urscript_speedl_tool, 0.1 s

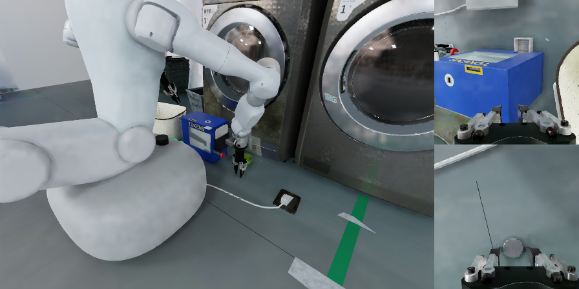R 116 716 941, 0 100 0, -56 0 83, 38. L -241 406 1272, 53 83 -17, -65 53 54, 22. Camera 728, 0 49 87, 100 0 0

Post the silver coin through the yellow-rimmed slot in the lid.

speedl(in_tool([0.000, 0.000, 0.000, 0.00, 0.00, 0.00]), a=5) # right
rq_move(167) # right
speedl(in_tool([0.000, 0.000, 0.000, 0.00, 0.00, 0.00]), a=5) # left
rq_move(196) # left
